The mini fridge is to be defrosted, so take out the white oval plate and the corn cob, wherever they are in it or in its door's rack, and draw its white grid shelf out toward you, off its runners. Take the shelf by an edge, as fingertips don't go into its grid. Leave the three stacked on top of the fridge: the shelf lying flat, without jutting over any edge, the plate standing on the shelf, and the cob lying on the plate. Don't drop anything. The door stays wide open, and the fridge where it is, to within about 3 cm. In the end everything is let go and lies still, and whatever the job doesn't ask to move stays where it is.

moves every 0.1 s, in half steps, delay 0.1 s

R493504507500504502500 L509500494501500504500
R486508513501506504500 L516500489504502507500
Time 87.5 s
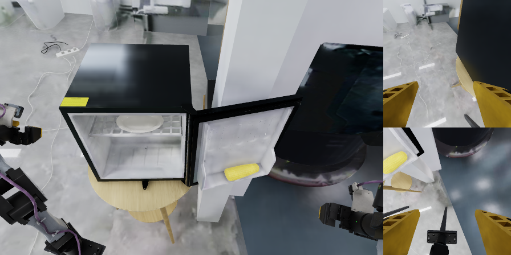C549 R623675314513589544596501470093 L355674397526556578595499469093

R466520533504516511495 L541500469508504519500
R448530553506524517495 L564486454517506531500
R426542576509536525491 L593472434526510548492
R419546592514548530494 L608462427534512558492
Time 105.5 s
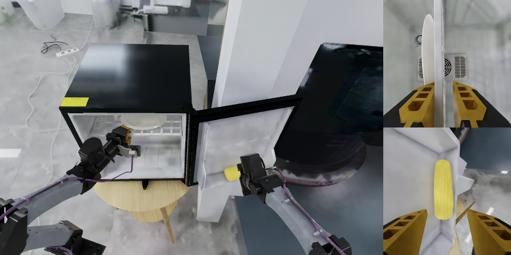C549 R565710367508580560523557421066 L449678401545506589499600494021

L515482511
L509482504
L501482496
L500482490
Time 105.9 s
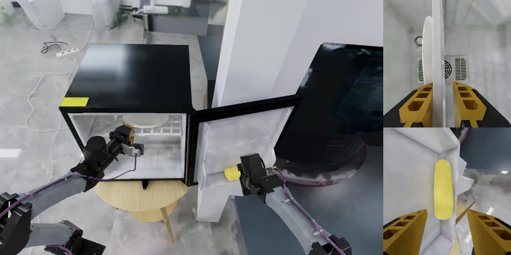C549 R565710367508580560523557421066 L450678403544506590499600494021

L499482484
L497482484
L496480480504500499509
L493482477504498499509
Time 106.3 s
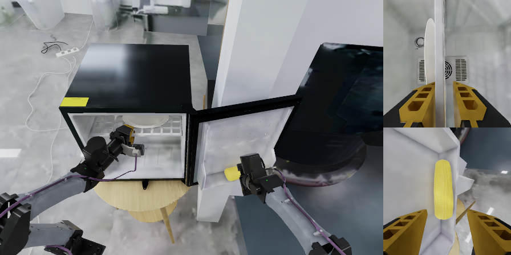C549 R565710367508580560523557421066 L451677402545505589499600495024

L493484477504498499505
L492486481
L491490487
L492492491
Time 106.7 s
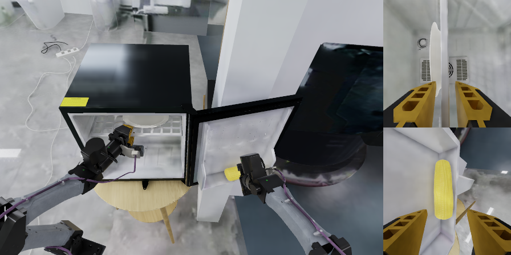C549 R565710367508580560523557421066 L451676400545505589499600495029

L494490491
L494490491
L494490491
L494492493
L497496496
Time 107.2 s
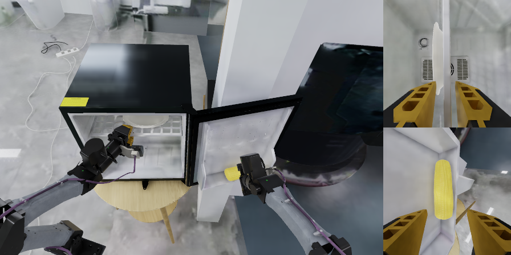C549 R565710367508580560523557421066 L450675399544503590500600496029

hold
L500504500
hold
hold
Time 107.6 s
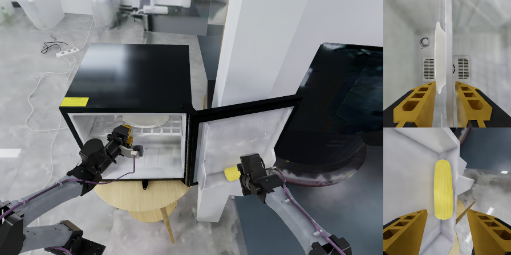C549 R565710367508580560523557421066 L450675399544503590499600497029

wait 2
R509506516500494500500 L498502498
R518512531500488500500
R519524543500488500494 L495502497
R517530554504490499494 L495498495
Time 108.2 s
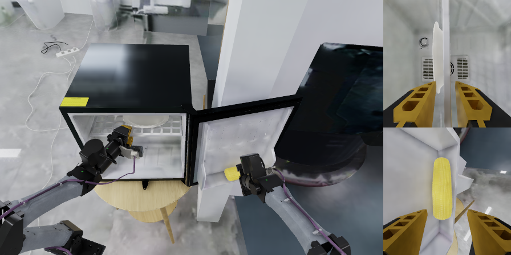C549 R566713368506582557526554420063 L450675398544504590499600496029

R509522555508492500495 L493498495500500498495
R502514553511492502500 L493498495500500498495
R502504551513494502500 L494500499
R504500550513496502500 L496500501
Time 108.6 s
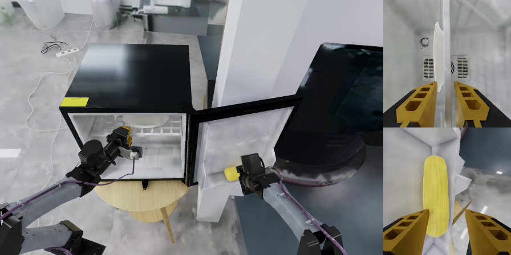C549 R566719373505582557528553420058 L449675398544503590499600497025

R507506545511498502500
R508514541506498501500
R509518533 L496500501
R509518527
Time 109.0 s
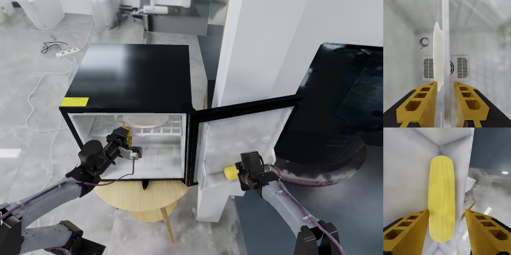C549 R566720377504580560527557422058 L449675398544504590499600496025

R510516518
R511516516
R511518516500498498491
R512520518500498498491
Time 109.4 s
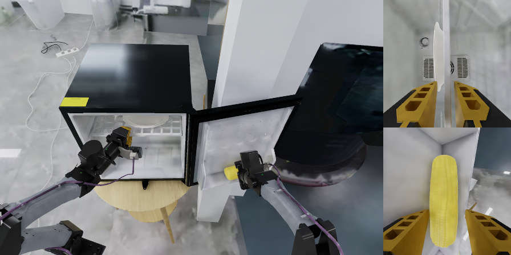C549 R565720379504579561527558423054 L449675398544504590499600496025

R513522514498498498460 L500500500500502500475
R514524509498498498460 L500500500500502500475
R515524505495498497460 L502498500500502500492
R515524505495498497460 L502498500500502500492
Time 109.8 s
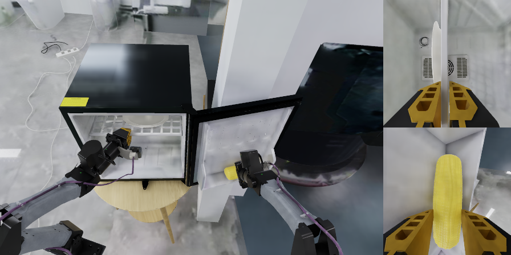C549 R565719380503579562527559424042 L449675398544504590500600496008

R515524505495498497460 L502498500500500502492
R516514499 L501496485
R515502495 L502494471
R515486483 L502494451
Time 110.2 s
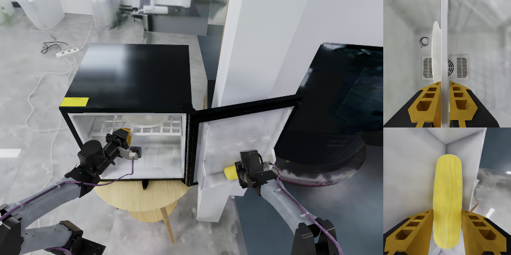C549 R565719380503579562527559424042 L448675396544504590500600495008

R515470473 L507494433
R514452460 L508496421
R512434451 L506494417
R511434453498500498460 L501494416
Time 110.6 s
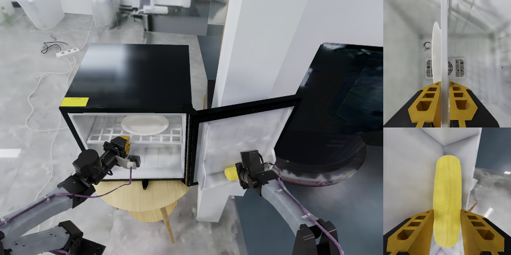C549 R566718376504581559528555422039 L450675384545505589500600495008

R512434467504500499461 L501494414
R508448480506500501461 L501494414
R506458489506500501490 L501494414
R503464493506500501490 L501492416
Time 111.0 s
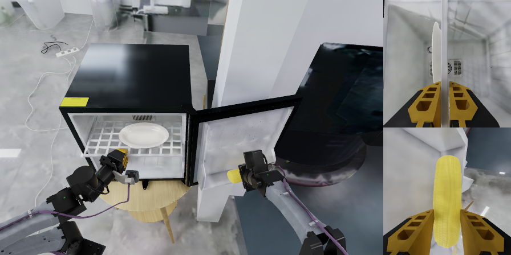C549 R567714373505582557528554421039 L450675369545505589499600495008

R503464495508500500490 L499492416504496501492
R504462497508500500490 L499492414
R502462500509500502490 L500492418
R502464500508500500490 L499490445502494500492
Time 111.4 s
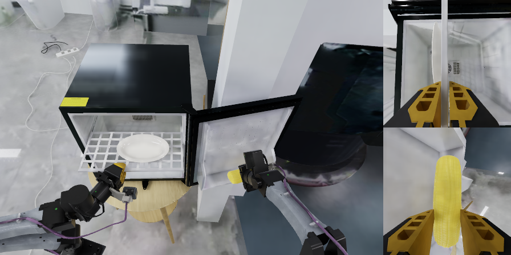C549 R567713372505582557528554421039 L451674354546504589498600497008

R502472502508500500490 L497486456502492498492
R502484502 L498486460501494496492
R501496504 L498484460501494496492
R501502504 L497484464501494496492
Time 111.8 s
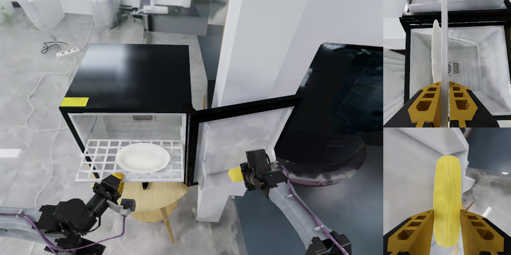C549 R567709372504580560528557422039 L451675346546503589497600498008

R501504504 L497484476501492496492
R501504504 L500480482501492494492
R501504504 L498478488500490492492
R501504504 L500474488500490488492
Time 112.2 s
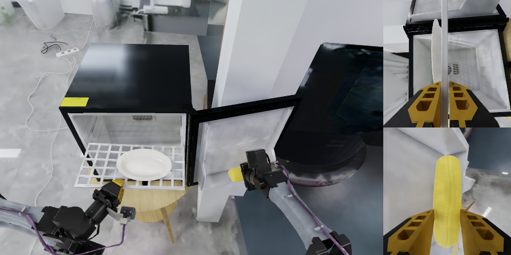C549 R567709372504580560528557422039 L453675342547504588494600499008

R501504504 L502472487497492486492
R501504504 L502472487497492486492
R501504504 L502472487498492488492
R500504502 L498470490497492486492
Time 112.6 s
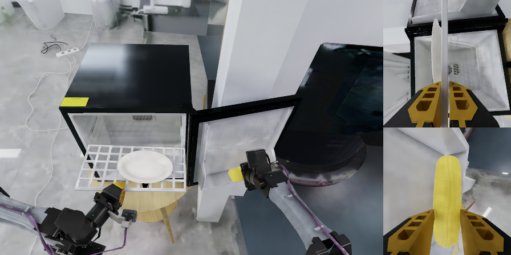C549 R567709372504580560528557423039 L454675340547503588493600500008

R500504502 L495470495497492486492
R500506500 L494470499495492485492
R500506500 L494472499495494487492
R500506500 L496474499495496487492
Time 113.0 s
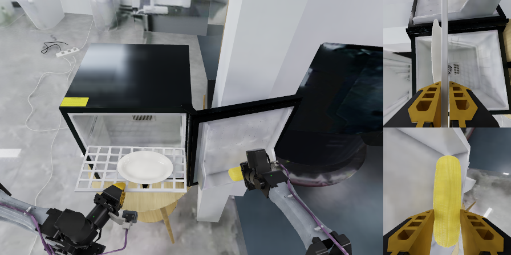C549 R567709372504579561528558423039 L454675340546503589494600500008

R500506498 L496474499495496487492
R500506498 L498474498495496487492
R500506498 L498478498496498489492
R500506498 L498486498498498492492
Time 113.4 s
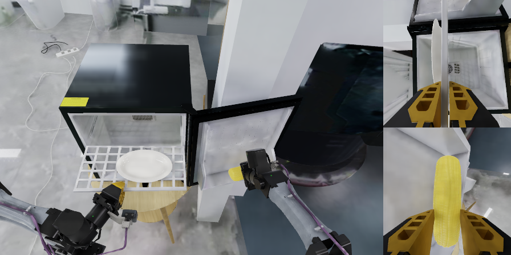C549 R567709372504579561528558423038 L453672339544502590498600499008

R500506498 L500494500
R500506498
R500504500 L502504500
L502506500501502506492
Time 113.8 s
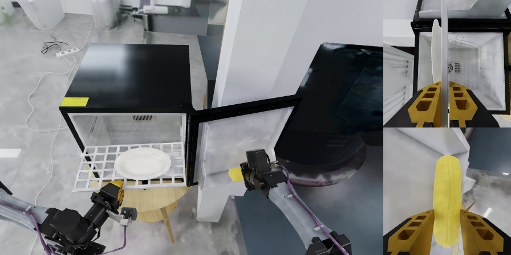C549 R567709372504580560528557423038 L453671339544501590502600498008

L502506500501502506492
L502506500
L502506500
L500504500
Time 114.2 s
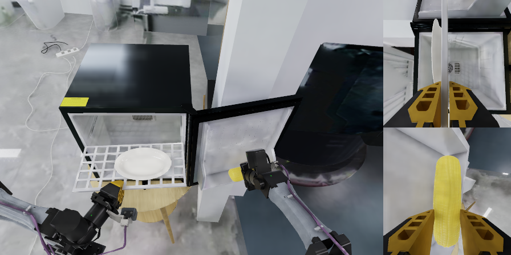C549 R567709372504580560528557423038 L453671339544502590500600498008

hold
hold
hold
hold
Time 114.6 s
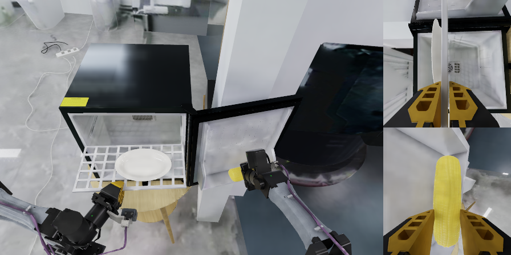C549 R567709372504580560528557423038 L453672339544502590498600498008

hold
hold
hold
hold
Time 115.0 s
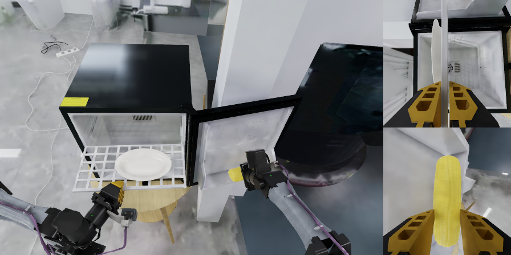C549 R567710372504580560528557423038 L453672339544502590499600498008

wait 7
L504506479500510500492
L506512460502520502492
L521530443503526504492
L531550443503524504492
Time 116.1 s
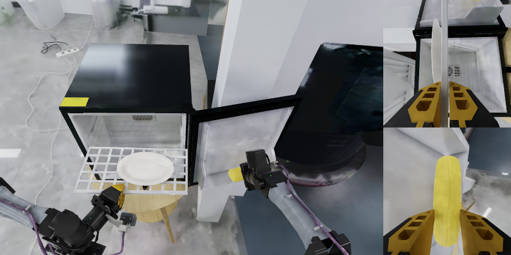C549 R567710372504580560528557423038 L455671334554502584500600498008

R497496495500496498490 L550576447503518505492
R492494489497492496490 L567592448503516505492
R481488477496478493490 L579598445500518502492
R472482463493466487490 L580594443497522495492
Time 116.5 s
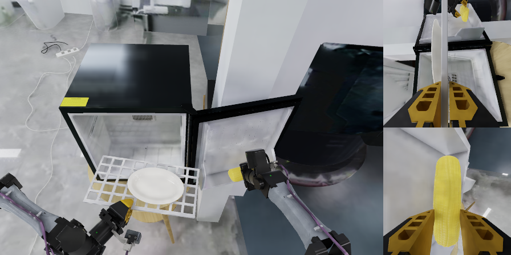C549 R567709372504580560531556423038 L465684325561503579491600503008

R460472445493450483490 L578584441491524487492
R451460428490438480490 L574576444488524482492
R445446417492430479490 L569566447487522478492
R443442411491424477490 L563560450487522478492
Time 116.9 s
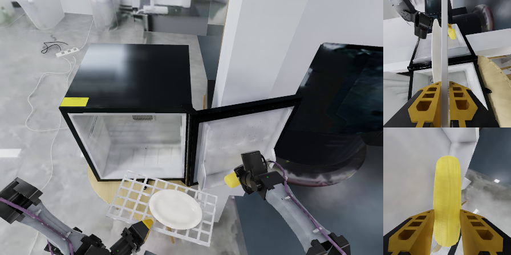C549 R560708366498583556555547431038 L480700316570505572487599505008

R443444410491422477490 L553548459487518478492
R445446409491422477490 L545532462487516478492
R445448407492422479490 L539516470487512476492
R446448405492420479490 L533506473487510478492
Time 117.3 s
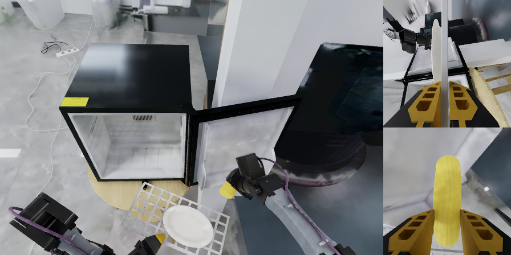C549 R551703356490586550582536455038 L489712309576506565488599505008

R448448404494420479490 L521498482488508480492
R448450404494420479490 L510496490491506484492
R448454404494420481490 L503494495491502486492
R448458404492420481490 L500494498493500487492
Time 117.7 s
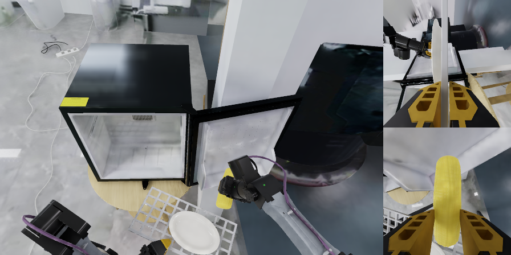C549 R541697346483589542597524489038 L492713307578505562492600503008

R448462406492422481490 L496494501494500489492
R448468406492422481490 L494494501494500491492
R445482411492422479490 L495494503494500491492
R446498413489422478490 L495496503496500493492
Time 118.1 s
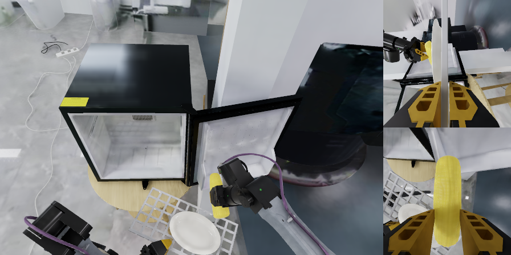C549 R531690335477591536595514527038 L493712307578504562493600502008

R445514417487422476490 L495496503496500493492
R445524419487422476490 L495500503
R448528423487426478490 L495502503
R450526426488430480490 L495506503
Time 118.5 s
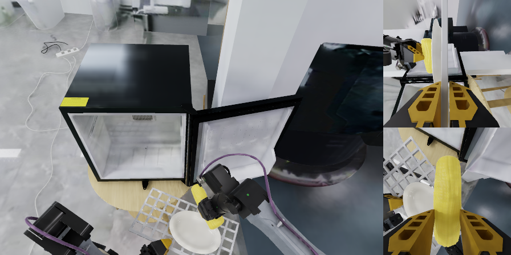C549 R520691326477594526580503561038 L493711307578502562498600500008

R458522435489438484490 L495508503
R465522440489446486490 L496508503
R475520448489456488490 L498504500
R482518453490462490490
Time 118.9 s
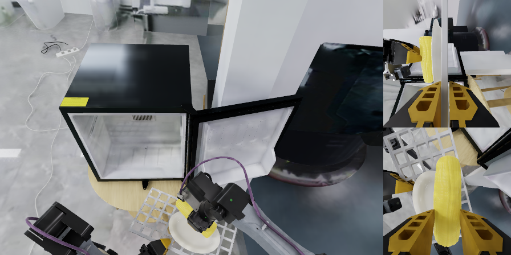C549 R512694319478596519560498580037 L492712307578502562497600500008

R488514462490472492490
R495512466489480494490
R501508473489488496490
R505508476487492496490
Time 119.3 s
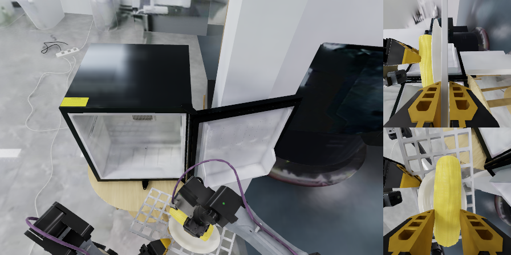C549 R509695317479596517550496586037 L492712307578502562497600500008

R506506478487494498490
R506508478487496498490
R506508478487498498490
R504508481489498498490
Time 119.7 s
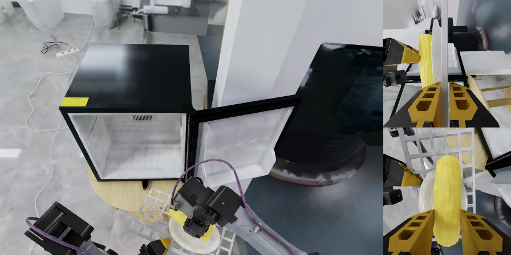C549 R509695316479597515549497587037 L492712307578502562497600500008

R503506485492500500490
R502504491
R503504495
R502504498
